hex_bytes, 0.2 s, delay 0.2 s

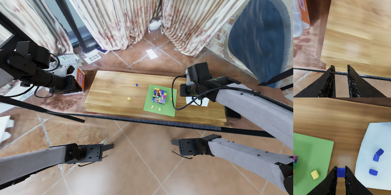R 234 480 254, 5 90 43, 100 -5 -1, 14. L -346 420 225, 11 97 22, 98 -14 14, 21. Camera 555, 1 92 40, 100 -2 0

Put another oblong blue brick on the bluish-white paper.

7AF95D84E7F0800806EC9800800800800800800C44
